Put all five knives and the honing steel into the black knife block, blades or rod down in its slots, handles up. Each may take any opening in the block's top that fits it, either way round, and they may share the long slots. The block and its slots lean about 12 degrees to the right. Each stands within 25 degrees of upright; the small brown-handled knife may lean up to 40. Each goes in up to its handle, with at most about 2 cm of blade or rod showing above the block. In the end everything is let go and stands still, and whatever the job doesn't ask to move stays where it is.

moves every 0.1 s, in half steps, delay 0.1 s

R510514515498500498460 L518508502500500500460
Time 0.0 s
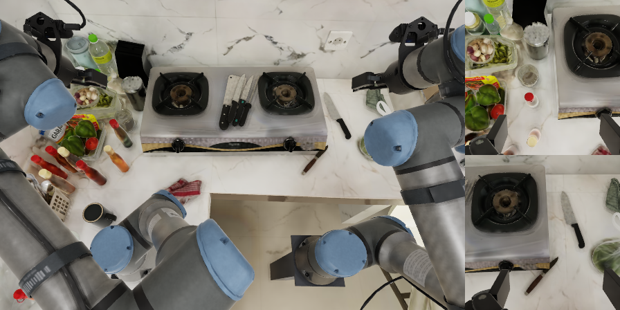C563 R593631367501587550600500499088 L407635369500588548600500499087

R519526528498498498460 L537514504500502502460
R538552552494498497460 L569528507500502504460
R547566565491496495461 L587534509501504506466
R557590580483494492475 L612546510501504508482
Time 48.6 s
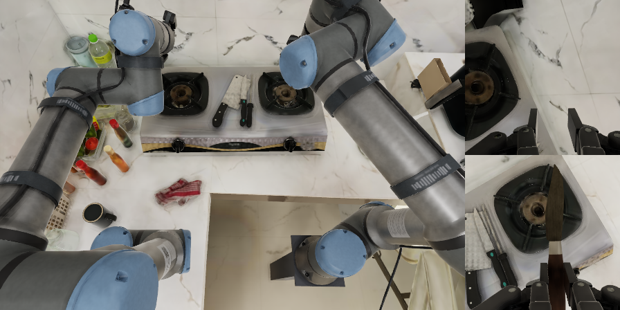C563 R548636400505595530591508459017 L463630407505562578553432551032

R377466569500482500490 L601466427528564557500
R384480546500488500490 L603468431530562557500
R399488533500492500490 L608466434530562559500
R429496514 L613470442534558559500
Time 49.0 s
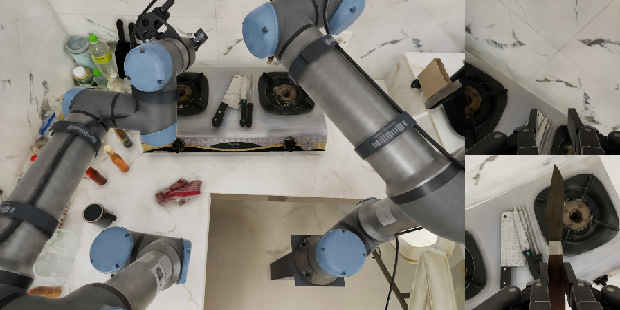C563 R528632409503595531594508466017 L482624395517550585587452511032

R447498508 L617470445537556560500
R476500501 L624478459539554560500
R488500501 L629482468541552560500
L620500497531538545500
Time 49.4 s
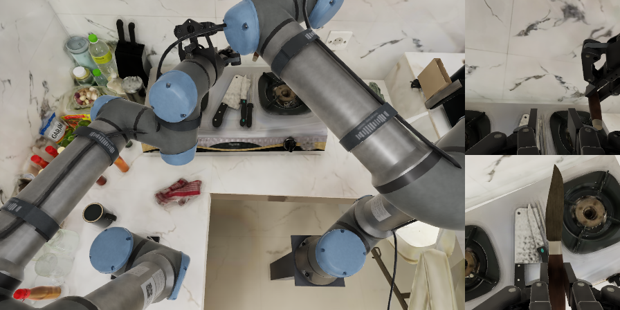C563 R523632409503595531594508466017 L502621388528539588596485476032

L607508519523524530500
L570516531509510511500
L543516528504504504500
L514508515
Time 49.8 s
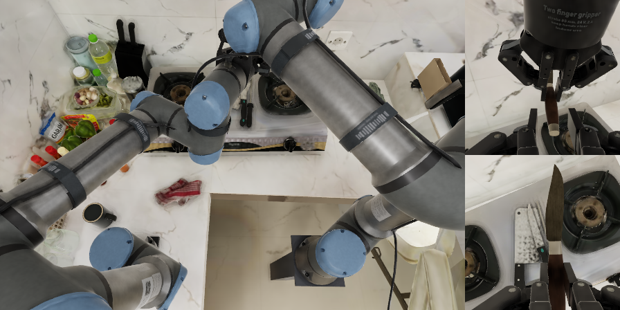C563 R523632409503595531594508466017 L516623392533534588594500465032

L507502507
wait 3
L500504504
L503510510
L506522521
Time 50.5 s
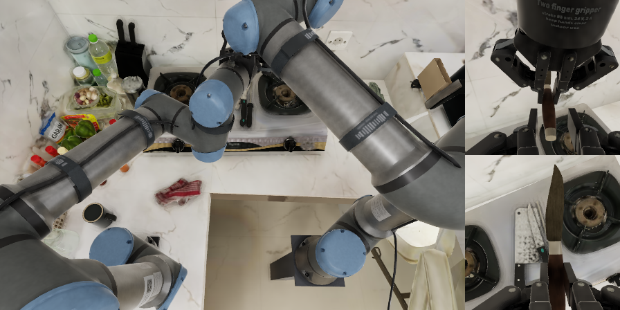C563 R523632409503595531594508466017 L518624394533534588594500465032

L507530527
L508532533
L510528535500498502500
L510520533
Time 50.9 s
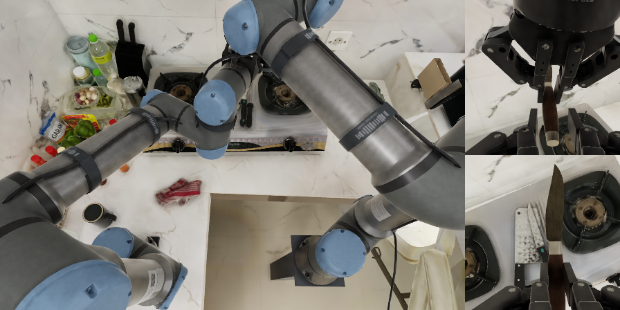C563 R523632409503595531594508466017 L519629399532534588594500466032

L509514529
L506508517
L503506514
L501502506500500500468
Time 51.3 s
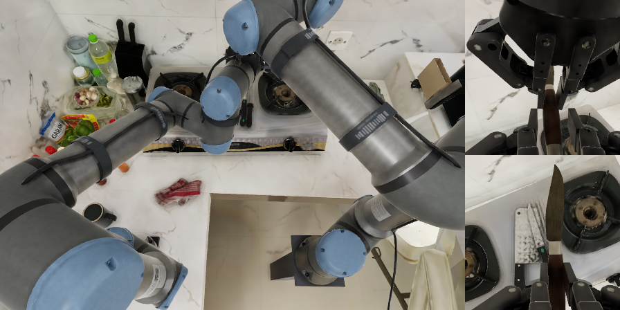C563 R523632409503595531594508466017 L521630402532534588594500466032

L500502504500500500468
L500500502500500500469
L500500500500500500482
L500500500500500500483
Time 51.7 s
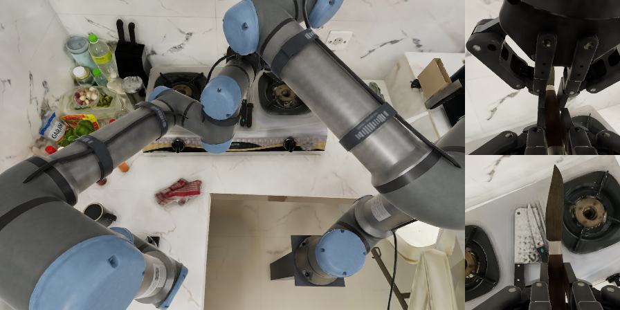C563 R523632409503595531594508466017 L521630403532534588594500466017

L500502500500500500483
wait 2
R500500500500500500514
R500500500500500500513
R500500500500500500513
R500500500500500500508
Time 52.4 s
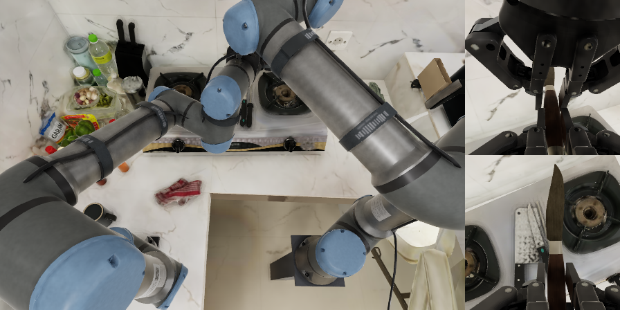C563 R523632409503595531594508466030 L521630403532534588594500466017

R502480498
R501462494
R507454493
R511464493
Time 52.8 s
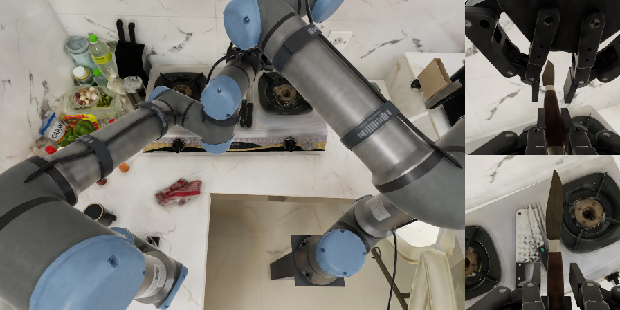C563 R523627408503595531594508466030 L521631403532534588594500466017

R519456494 L479498496
R527444491 L459498492
R522468500490490501500 L423498494486484481490
R515506508478478500500 L405498496474470465490
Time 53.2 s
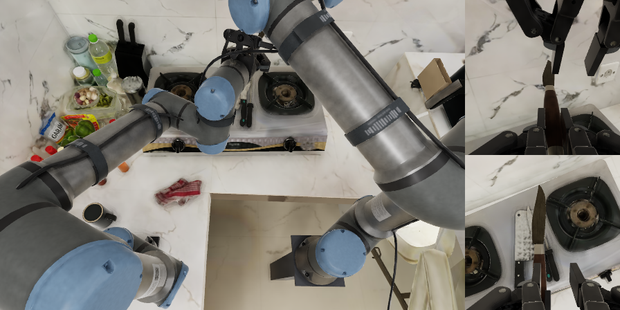C563 R527619407503595530594508467030 L515631402531535588595498468017

R500552518474474503500 L390500504464452447490
R490570517478478502500 L390504508466448445490
R484586516484484504500 L393508517466442441490
R484586516486484503500 L398506521470440441490
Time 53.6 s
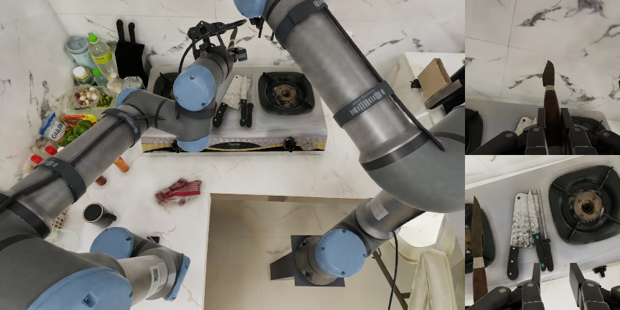C563 R525632411497599515598506482030 L493632404515549586590458508017

R485588514488486503500 L404506526472436443490
R485586514488488503500 L408508526474434444490
R485588512490490503500 L411510532478432444490
R485588512490490503500 L413512533480432444490
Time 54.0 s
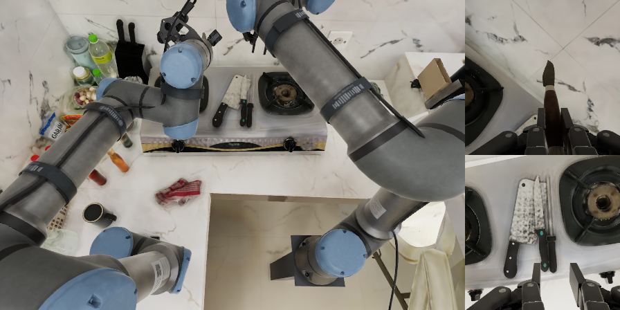C563 R522645413494599508599507488030 L478634408501559581564437544017

R485590510492490503500 L416512539484430447490
R485588510492492503500 L416514541487428449490
R487588507494494503500 L416516545489426451490
R489588507494494503500 L416518547491424451490
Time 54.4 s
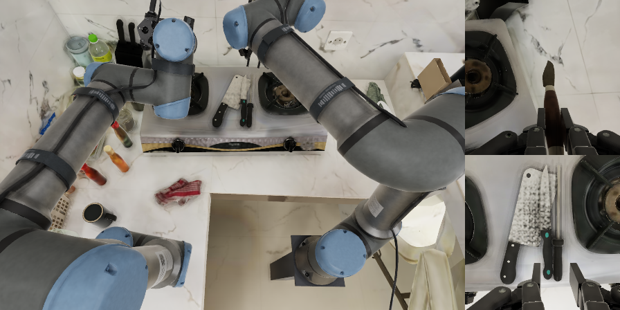C563 R519661414492600503599509493030 L463638415487568573515429569017

R488590505496494502500 L419518551493424454490
R490590505496496502500 L421520555495422456490
R490590503 L422522561498420458490
R490588503 L423522567500418460490
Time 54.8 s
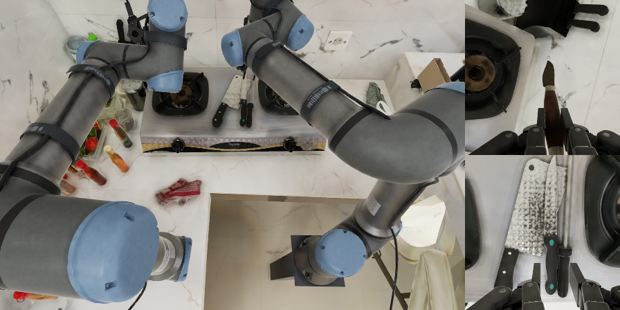C563 R516676415490599501599510496030 L449641425475576560461435565017

R492578503 L421526575502418464490
R492568501 L420528583502418466490
R496548500 L422532595505418469490
R498534498 L423534605507418471490
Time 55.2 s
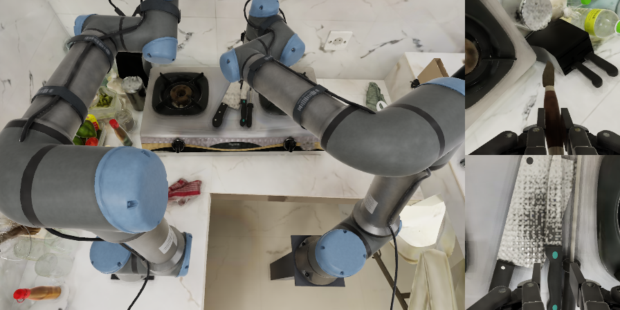C563 R515689416490599501599510496030 L433648442464582544418449528017

R500516500 L432538618506432479490
R502508498 L439540623504446485490
L458534613503472494490
L468530598502488498490
